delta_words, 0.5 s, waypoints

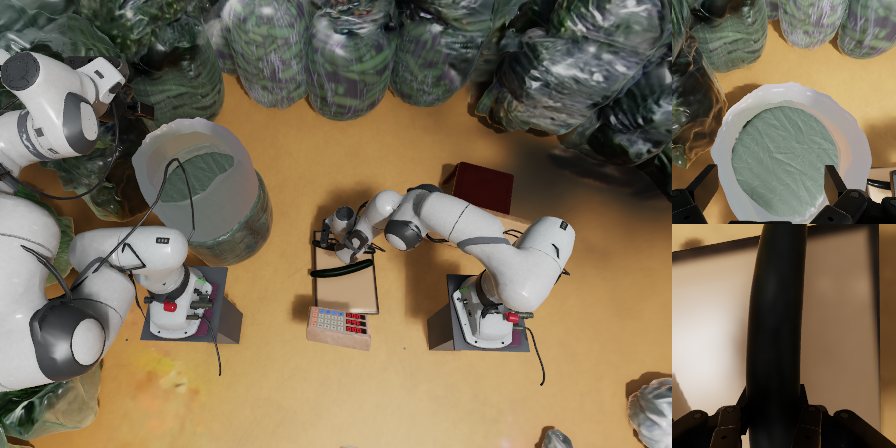R 53 1575 622, 0 100 0, 11 0 99, 39. L -516 757 667, 3 87 50, 100 -2 -2, 88. Camera 1665, 1 90 43, 100 -2 0

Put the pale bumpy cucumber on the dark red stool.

R right 27 up 99 away 12 tipaway 0 close 39
